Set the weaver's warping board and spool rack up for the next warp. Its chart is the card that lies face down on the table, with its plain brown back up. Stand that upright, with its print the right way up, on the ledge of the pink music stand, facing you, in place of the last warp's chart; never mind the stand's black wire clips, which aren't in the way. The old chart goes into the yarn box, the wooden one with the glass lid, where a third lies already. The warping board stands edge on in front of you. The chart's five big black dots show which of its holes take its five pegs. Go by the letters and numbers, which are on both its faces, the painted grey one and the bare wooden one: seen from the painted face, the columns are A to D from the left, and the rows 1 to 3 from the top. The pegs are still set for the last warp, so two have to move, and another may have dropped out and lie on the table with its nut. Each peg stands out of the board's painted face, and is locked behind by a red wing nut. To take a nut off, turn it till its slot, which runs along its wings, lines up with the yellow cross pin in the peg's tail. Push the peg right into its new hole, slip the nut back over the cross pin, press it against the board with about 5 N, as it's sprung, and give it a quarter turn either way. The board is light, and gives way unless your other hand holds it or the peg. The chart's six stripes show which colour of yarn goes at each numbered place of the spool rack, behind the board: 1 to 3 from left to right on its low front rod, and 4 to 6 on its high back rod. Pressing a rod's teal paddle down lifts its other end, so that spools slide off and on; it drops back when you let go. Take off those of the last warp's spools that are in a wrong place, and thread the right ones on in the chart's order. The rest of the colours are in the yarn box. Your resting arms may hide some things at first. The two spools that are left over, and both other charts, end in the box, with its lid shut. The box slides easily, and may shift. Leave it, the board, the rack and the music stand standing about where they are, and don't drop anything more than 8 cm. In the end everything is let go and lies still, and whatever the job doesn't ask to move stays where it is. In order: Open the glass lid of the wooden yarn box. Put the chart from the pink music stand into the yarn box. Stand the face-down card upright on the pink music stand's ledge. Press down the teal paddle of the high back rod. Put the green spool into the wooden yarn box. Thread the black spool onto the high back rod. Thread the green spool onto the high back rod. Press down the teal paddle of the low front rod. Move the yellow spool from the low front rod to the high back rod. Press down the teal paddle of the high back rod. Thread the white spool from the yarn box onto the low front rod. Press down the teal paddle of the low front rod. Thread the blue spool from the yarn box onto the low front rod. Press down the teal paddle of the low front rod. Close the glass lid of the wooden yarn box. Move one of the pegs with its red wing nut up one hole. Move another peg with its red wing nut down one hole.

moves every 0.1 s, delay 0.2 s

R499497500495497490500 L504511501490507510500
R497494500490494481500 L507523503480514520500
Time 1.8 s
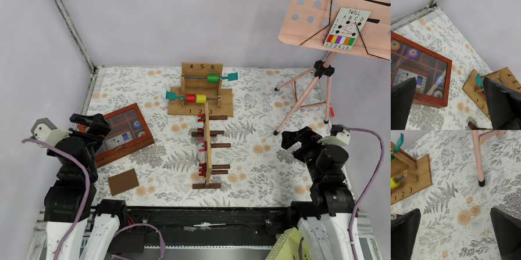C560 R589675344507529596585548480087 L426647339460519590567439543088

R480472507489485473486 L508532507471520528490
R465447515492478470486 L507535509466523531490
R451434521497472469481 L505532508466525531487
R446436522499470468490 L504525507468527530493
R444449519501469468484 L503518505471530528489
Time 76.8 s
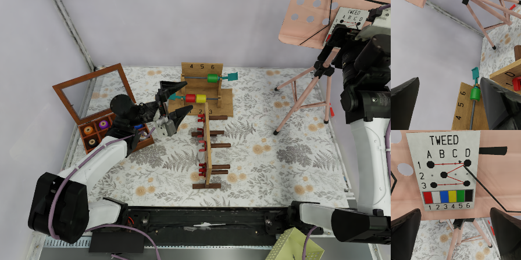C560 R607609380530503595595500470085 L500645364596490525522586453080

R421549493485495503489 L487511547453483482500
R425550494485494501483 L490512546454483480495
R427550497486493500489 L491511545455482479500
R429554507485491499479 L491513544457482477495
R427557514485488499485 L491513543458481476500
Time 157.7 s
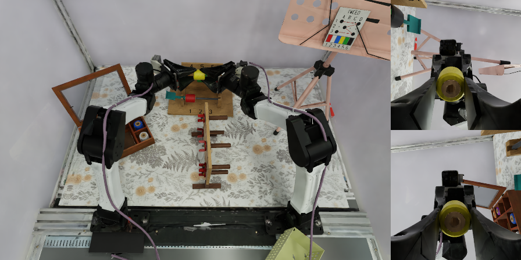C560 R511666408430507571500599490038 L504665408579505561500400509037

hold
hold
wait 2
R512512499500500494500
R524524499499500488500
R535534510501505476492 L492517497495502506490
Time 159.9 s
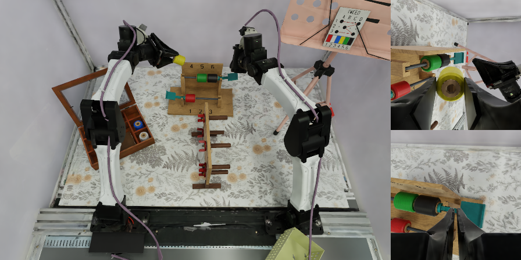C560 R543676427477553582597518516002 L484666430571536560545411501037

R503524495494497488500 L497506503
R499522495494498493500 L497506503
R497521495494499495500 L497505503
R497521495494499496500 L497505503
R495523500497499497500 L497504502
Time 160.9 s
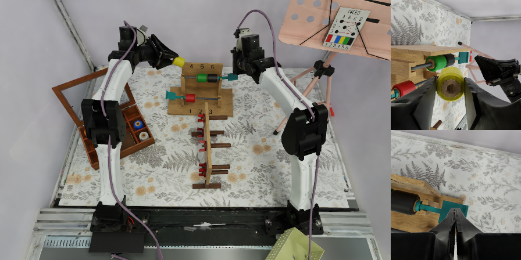C560 R546680429483556581598501521000 L484668431571538559547412501037

R497544495495500497500
R498545492493500497500
R497538493494500497500
R497532494494499497500
R497531492493499497500
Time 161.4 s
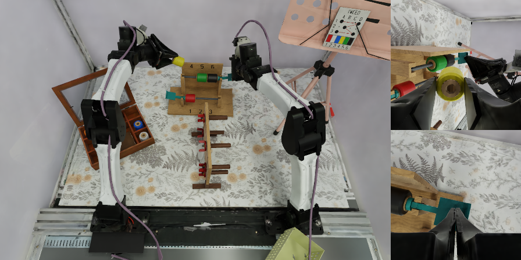C560 R546688428483557580598501521000 L483668431571538559547412501037

R498531492493500497500
R498532492493500497500
R498532492493499497500
R498530492493499497500
R498528492493499497500
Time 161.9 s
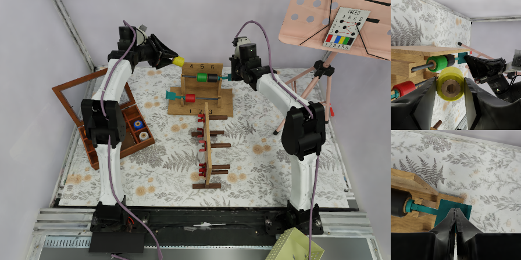C560 R546688429483556581598501520000 L483668431571538559547412501037

R498524492493499497500
R497518492494499498500
R498513492495499499500
R499508493496499499500
R500506493496499500500
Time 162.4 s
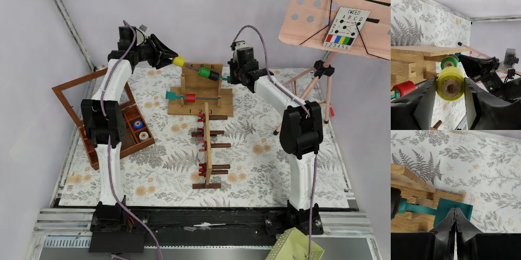C560 R546694428485559580598498520000 L483668431571538559547412501037

R500505494496499500500
R498507493497498501500 L503498503502498499490
R497508493498497503500 L505497506504495499490
R497508493498497503500 L509503501502496499490
R498509493497498502500 L512510494499498499490
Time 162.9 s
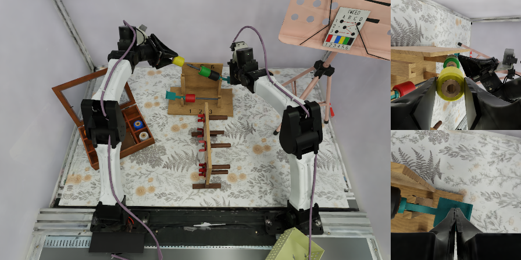C560 R546694428485559580598498520000 L483667432571537560547412500037

R498508493496498501500 L511506490
R498509493496498501500 L511495490
R498508493496498501500 L510486491
R498508493496498501500 L509484491503501500490
R498508493496498501500 L509485491
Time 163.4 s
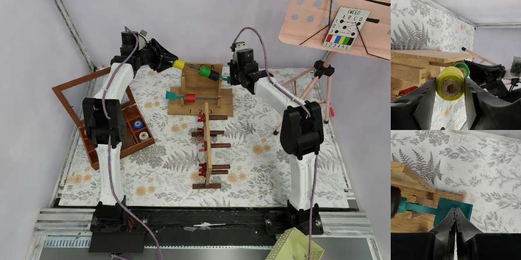C560 R546694428485557580598499520000 L483674433568539562547412504037

R498509493496498501500 L508485491
R498509493496498501500 L506486494
R498509493496498501500 L502491497
R498509493496498501500
R498509493496498501500 L498505501
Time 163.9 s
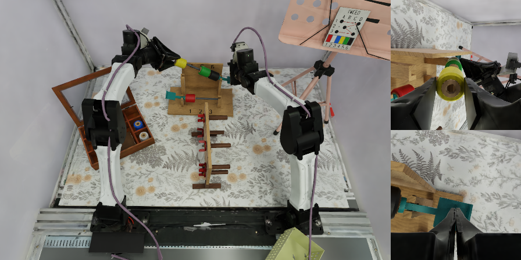C560 R546694428485557580598499520000 L486669431569537562547412501037

R498509493496498501500 L498507501
R498509493496498501500 L499507501
R498509493496498501500 L499507501
R498508493496498501500 L499507501
R498508493496498501500 L499507501
R498508493496498501500 L499506501
R498509493496498501500 L499506500
R498508493496498501500 L499506500
R498508493496498501500 L500506500
R498508493496498501500 L500505500
R498509493496498501500 L500504500
R498509493496498501500 L500504500
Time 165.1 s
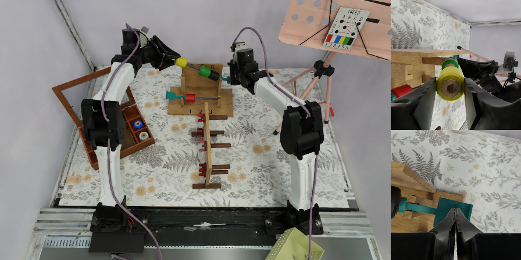C560 R546694428485557580598499520000 L486669430569537562547412500037

R498509493496498501500 L500504500
R498508493496498501500 L500504500
R498508493496498501500 L500504500
R498509493496498501500 L502504500
R498509493496498501500 L503504499
R498508493496498501500 L503503500
R498509493496498501500 L502503500
R498508493496498501500
R498508493496498501500
R498508493496498501500
R498509493496498501500 L502499501
R498509493496498501500
R498508493496498501500
R498508493496498501500
R498508493496498501500
R498509493496498501500
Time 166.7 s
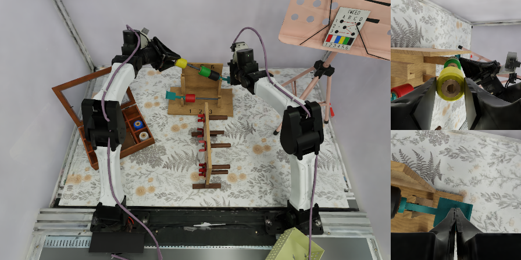C560 R546694428485557580598499520000 L486670430569537562547412502037

R498508493496498501500
R498508493496498501500 L502499502
R498508493496498501500 L503499504501499499490
R498508493496498501500 L506499503
R498508493496498501500 L509500503
R498508493496498501500 L510501500501501500490
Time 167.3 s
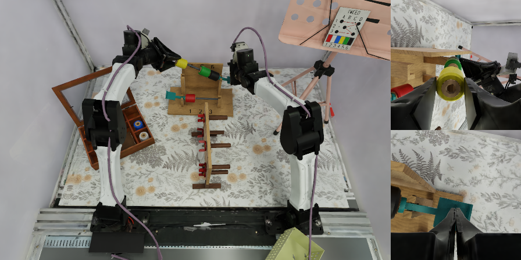C560 R546694428485557580598499520000 L486670431569538562546411502037

R498509493496498501500 L510503499
R498509493496498501500 L506503499
R498508493496498501500 L504502499
R498508493496498501500 L503502498
R498508493496498501500 L502501498
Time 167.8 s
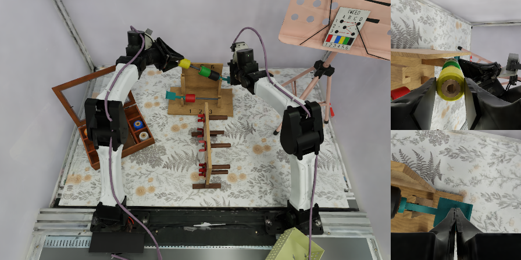C560 R546694428485557580598499520000 L489671431569537562547412502037

R498508493496498501500 L502500498
R498508493496498501500
R498508493496498501500
R498508493496498501500
R498508493496498501500
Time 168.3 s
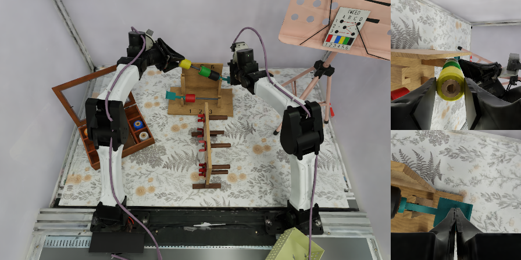C560 R546694428485557580598499520000 L490672431569537562546411501037

R498508493496498501500
R498509493496498501500
R498508493496498501500
R498509493496498501500
R498508493496498501500
R498508493496498501500
R498508493496498501500
R498508493496498501500 L504500501
R498508493496498501500 L508501503502499499490
R498508493496498501500 L512504502501500499490
R498509493496498501500 L516507500
R498508493496498501500 L513506499500501500514
R498508493496498501500 L510505499500501500514
R498508493496498501500 L492506499502501507512
R498509493496498501500 L473507501506499514500
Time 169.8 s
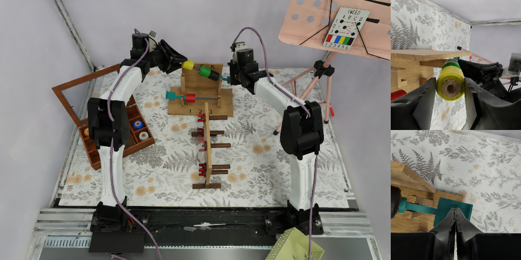C560 R546694428485557580598499520000 L493673430569536562546411501043

R498508493496498501500 L456510487510498525500
R498509493496498501500 L444508472513497534500
R498508493496498501500 L436506452515498541500
R498509493496498501500 L436496442518501545500
R498508493496498501500 L438499437518504546500
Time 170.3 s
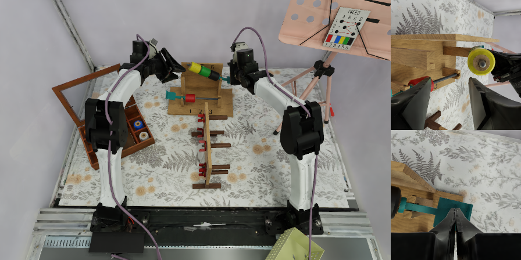C560 R546694428485557580598499520000 L487683422563550560562422499050

R498509493496498501500 L439510436514506546500
R498508493496498501500 L439523437509507546500
R498508493496498501500 L439530436506508545500
R498509493496498501500 L442530438504509542500
R498509493496498501500 L446526439504509538500
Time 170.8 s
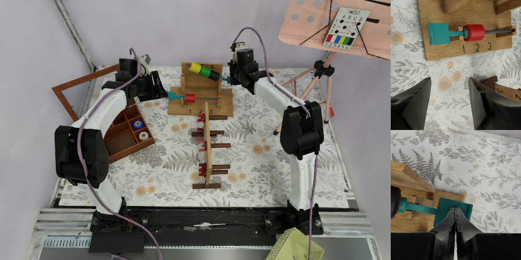C560 R546694428485557580598499520000 L469686393541566563590460483050

R498508493496498501500 L456520454506507530495
R498508493496498501500 L465517467508505523495
R498508493496498501500 L476520485506503515500
R498508493496498501500 L484523498505501510500
R498508493496498501500 L488522505503499506500
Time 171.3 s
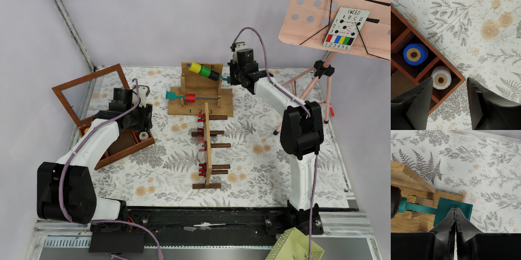C560 R546694428485557580598499520000 L455698369524577560596493471046

R498509493496498501500 L490522504501498505500
R498508493496498501500 L491514506501498504500
R498509493496498501500 L491508508501498504500
R498508493496498501500 L492502510502498504500
R498508493496498501500 L492500510503498504500
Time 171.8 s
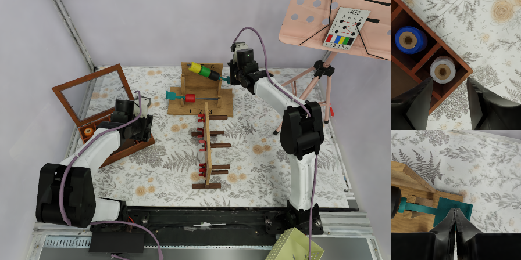C560 R546694428485557580598499520000 L454706365522579558595496470046

R498508493496498501500 L492501510502498504500
R498508493496498501500 L492501509502498504500
R498508493496498501500 L493501508502499503500
R498508493496498501500 L495498507
R498508493496498501500 L496496505
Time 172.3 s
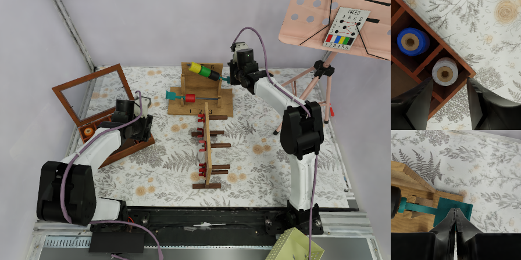C560 R546694428485557580598499520000 L453707366520579558595498470046

R498509493496498501500 L497497504
R498509493496498501500 L498497502
R498509493496498501500 L499498502
R498509493496498501500 L500498501
R498508493496498501500 L501498501
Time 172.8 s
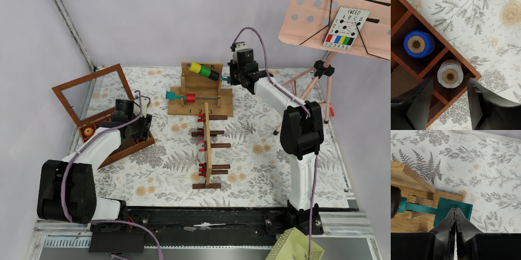C560 R546694428485557580598499520000 L452707367519578560595500470046

R498508493496498501500 L501498501
R498509493496498501500 L501498501
R498509493496498501500 L501498501
R498509493496498501500 L501498501
R498508493496498501500 L501498501
R498508493496498501500 L500498501
R498508493496498501500 L500498501
R498509493496498501500
R498509493496498501500
R498509493496498501500 L501502503501499500500
R498508493496498501500 L501504507502499500500
R498508493496498501500 L501508506
R498509493496498501500 L501512504
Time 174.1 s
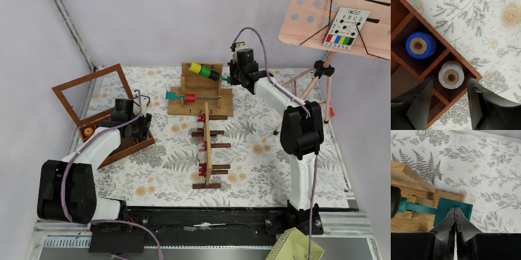C560 R546694428485557580598499520000 L451707368519578560596500471045

R498509493496498501500 L501514499499500499500
R498509493496498501500 L501517493497500500500
R498508493496498501500 L500517490496500500500
R498509493496498501500 L499516489496500500500
R498509493496498501500 L500515490496500500500
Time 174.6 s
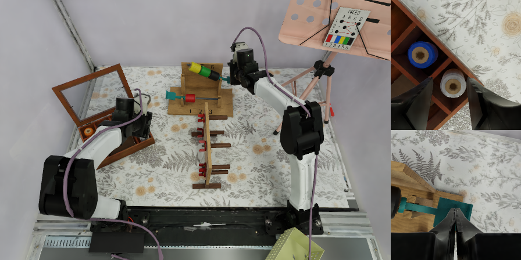C560 R546694428485557580598499520000 L452708370519576562596501471045

R498508493496498501500 L500515490497500500500
R498509493496498501500 L499514490497500500500
R498508493496498501500 L499514490497500500500
R498508493496498501500 L500512491497500500500
R498508493496498501500 L500506495
R498508493496498501500 L500502499
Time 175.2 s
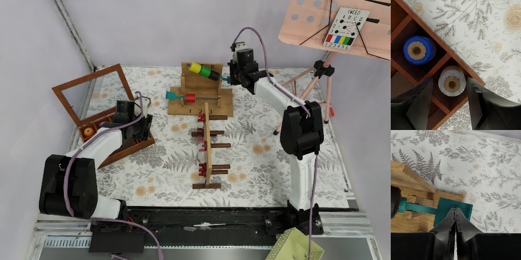C560 R546694428485557580598499520000 L451710368518577561596500471045

R498508493496498501500
R498509493496498501500
R498509493496498501500 L500501502
R498509493496498501500 L500502504501500500500
R498508493496498501500 L500502505501500500494
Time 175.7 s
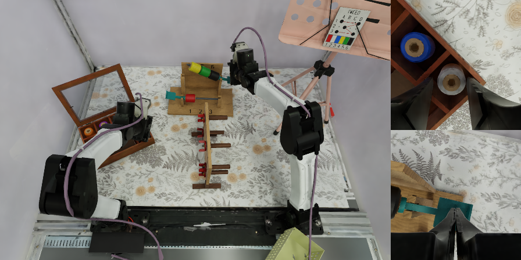C560 R546694428485557580598499520000 L451711368518578560596500471045

R498508493496498501500 L500501505502500500494
R498508493496498501500 L499504501500500500495
R498509493496498501500 L499507498
R498508493496498501500 L499507497
R498508493496498501500 L499505497
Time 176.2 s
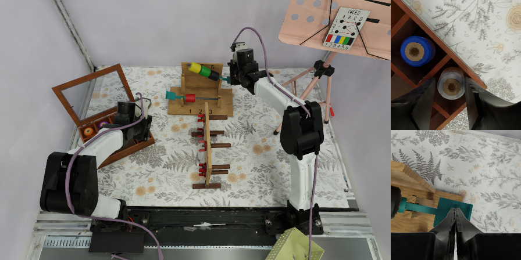C560 R546694428485557580598499520000 L451712369518577561596500471040

R498508493496498501500
R498508493496498501500
R498509493496498501500
R498508493496498501500
R498508493496498501500
R498509493496498501500
R498509493496498501500 L499500499499500500482
R498509493496498501500 L500500499499500500482
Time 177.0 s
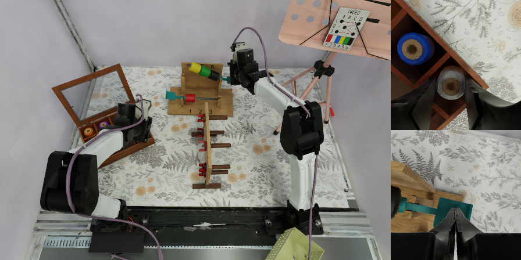C560 R546694428485557580598499520000 L451714368518577561596500471039

R498509493496498501500 L500500499499500500484
R498509493496498501500 L500500499499500500484
R498508493496498501500 L500500499499500500484
R498509493496498501500 L499500495496500500490
R498508493496498501500 L498499490493500501490
R498509493496498501500 L498492487491500501490
R498508493496498501500 L498485486490500501490
R498508493496498501500 L501469491494499499490
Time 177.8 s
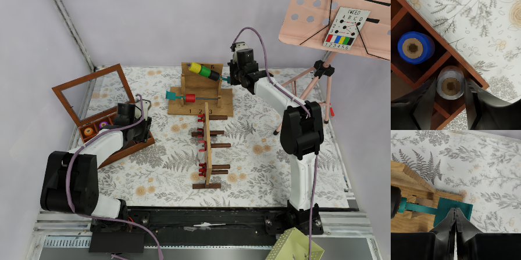C560 R546694428485557580598499520000 L451714368518578559596500471038

R498508493496498501500 L503455497498499497490
R498509493496498501500 L513434517508495488490
R498508493496498501500 L523419536517490480490
R498509493496498501500 L537427550518486469490
R498509493496498501500 L548440555516484461490
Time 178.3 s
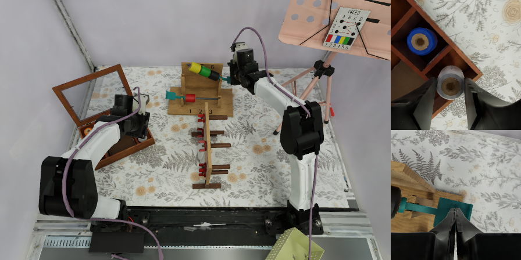C560 R546694428485557580598499520000 L451704368519581556596496473038

R500506490494498501500 L557450556513485455490
R501504486491498500500 L563455558510487451490
R501498484491498500500 L566449555509490448490
R502493483490498499500 L568439554509493447490
R496479488493499505500 L567432549508496446490
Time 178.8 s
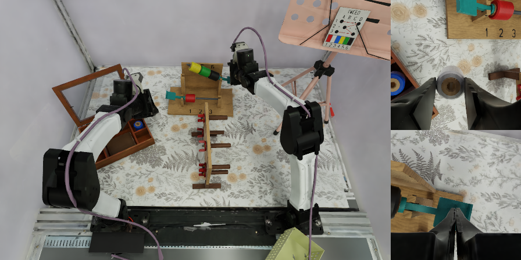C560 R546694428485558580598498520000 L464692385534563570591459493038

R491466493496501511500 L566429544507499445490
R480444504503505524514 L565429535504503445490
R471421517511508535508 L563429527502506446490
R464405526517512546517 L559433520499509449490
R463393530522514553508 L555436514498511452490
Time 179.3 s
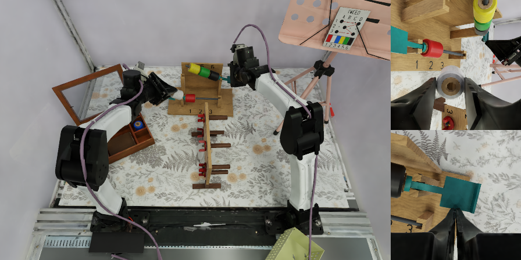C560 R544694421481568571598507519005 L484681400556538574554416502038

R464399525521514557516 L548446508498512460490
R467401519520513560508 L541456505498512467490
R471403510518510561513 L532463502500511477490
R474398506518509562508 L525467500502509483490
R478393500517506563514 L518470499505506489490
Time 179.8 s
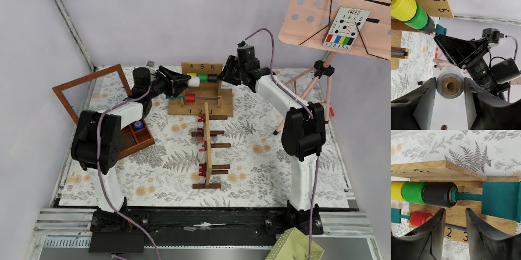C560 R532689423464557574585552501026 L499673406572516567511401511038

R482389494517504563509 L514472499506504493490
R488392486515502560514 L513475499507503496490
R493395479514500557508 L512477499507503497490
R499405476513500549513 L512477499507503497490
R503413476512499542508 L512478499507503497490
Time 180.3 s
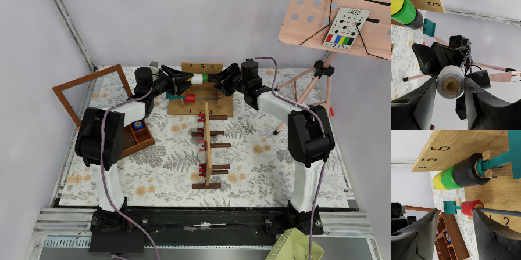C560 R523687415446538575542590484045 L501671407575511565502401514038

R507419485514500531506 L512478499507503497490
R508423492516501523500 L510480499506503497490
R508422501520502517500 L506487499504502498490
R509423505521503513500 L502495499
R508424508522502511500
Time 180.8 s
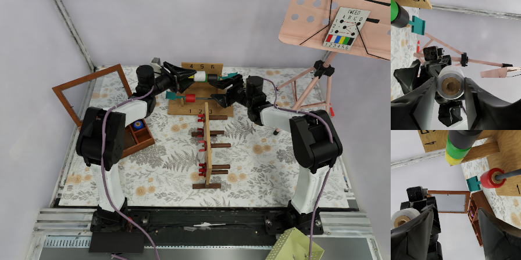C560 R521685405438528573511596473055 L504666407577506564500400509038

R509426508522502510500 L499502500
R509428508521502509500 L499502500
R509429508521503509500 L499502500
R509433508520503508500 L499502500
R507443508518502507500 L499502500
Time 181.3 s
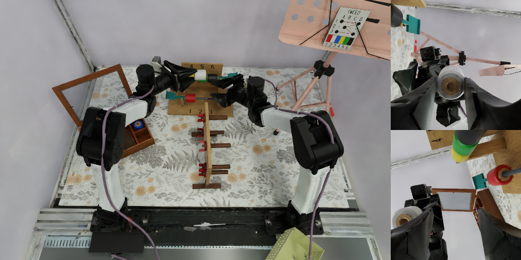C560 R521682404437524574507596475055 L504665407577505563500400508038

R504461507514502505500 L499502500
R500477506509501503500 L499502500
R499488504506500502500 L499502500
R499495503503500501500 L499502500
R499500502 L500502500
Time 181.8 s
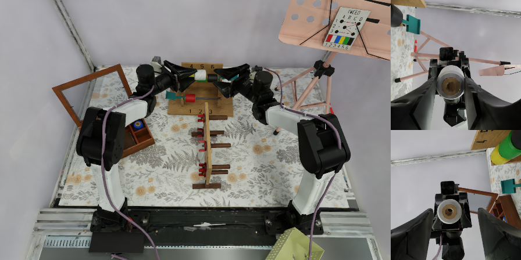C560 R524667406437509577501599489055 L504665407577505563500400508038

R499504501 L500502500
R499507501 L500502500
R499507501 L499502500
R499507501 L500502500
R499507501
R499507501
R499507501
